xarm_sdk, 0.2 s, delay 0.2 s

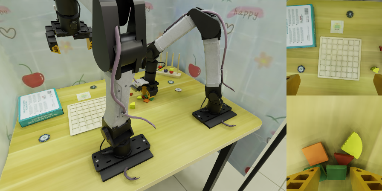R 262 -22 19, 0 14 -99, 99 17 2, 38. L 274 281 312, 47 2 -88, 2 -100 -2, 94. Camera -331 327 474, 73 -40 -56, -48 -88 0
right.set_servo_cartesian([261.6, -22.2, 19.3, 178.9, -8.0, 99.7])
right.set_gripper_position(342)
left.set_servo_cartesian([273.7, 281.1, 311.6, -178.9, -28.0, 0.6])
left.set_gripper_position(850)

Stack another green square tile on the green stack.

right.set_servo_cartesian([263.6, -21.8, 18.6, 178.7, -7.8, 99.7])
right.set_gripper_position(348)
left.set_servo_cartesian([273.7, 280.9, 311.7, -178.9, -28.1, 0.6])
